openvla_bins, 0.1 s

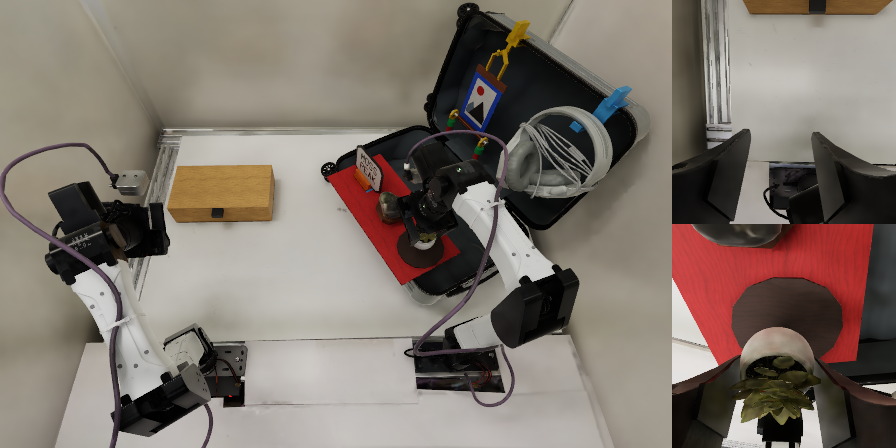R 206 28 869, -10 31 95, 94 -27 19, 60. L -382 33 758, -6 -19 98, 100 -3 5, 54. Camera 950, 2 -52 -86

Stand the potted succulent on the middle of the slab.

128 128 128 128 128 128 57 128 128 128 128 128 128 162
